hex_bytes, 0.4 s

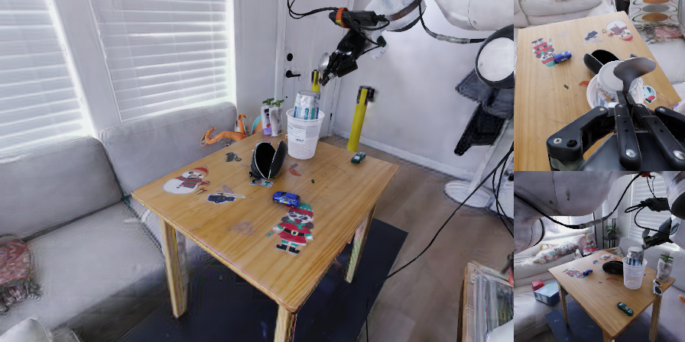R 202 179 833, -63 63 -45, -57 1 82, 6. Camera 410, 1 51 86, 100 -1 0

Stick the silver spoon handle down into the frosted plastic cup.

735803896800800800FFF
